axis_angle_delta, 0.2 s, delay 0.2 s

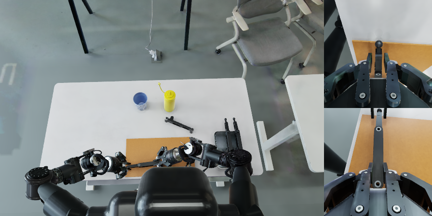R 266 39 35, -9 67 -74, 99 14 0, 20. L 247 185 29, 6 -50 -87, 99 12 0, 26. Camera 34 -2 1272, 41 1 -91, 0 -100 -1

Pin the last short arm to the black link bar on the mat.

right position: 0.0 0.0 0.0; gripper: 0.8
left position: -0.1 1.1 1.5; rotation: 0.65 -0.23 0.72 0.3; gripper: 2.8
